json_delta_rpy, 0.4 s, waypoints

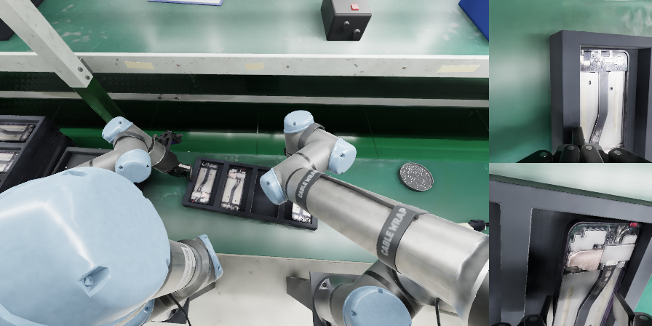R 327 -167 47, -33 -20 -92, 6 -98 18, 59. L 371 244 50, -5 -42 -91, -11 -90 42, 0. Camera 80 -2 762, 45 6 -89, 6 -100 -3

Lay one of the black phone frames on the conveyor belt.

{"right": {"position": {"x": -5.3, "y": -4.9, "z": 33.5}, "rotation": {"roll": -22.2, "pitch": 5.3, "yaw": -14.3}, "grip": 0.66}, "left": {"position": {"x": 0.0, "y": 0.2, "z": 0.0}}}
